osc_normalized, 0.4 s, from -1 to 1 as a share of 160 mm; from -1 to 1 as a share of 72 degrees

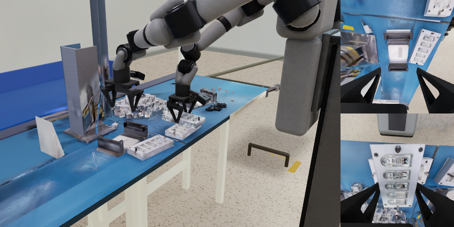R 405 26 55, 0 0 -100, -6 100 0, 76. L 498 249 141, -1 1 -100, -99 -11 1, 87. Camera -277 1014 537, 56 -75 -36, -80 -60 1

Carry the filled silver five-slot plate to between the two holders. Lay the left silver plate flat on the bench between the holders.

[0.001, 0.005, -0.057, 0.000, 0.000, 0.000, 0.23, 0.000, 0.000, 0.000, 0.000, 0.000, 0.000, -0.94]
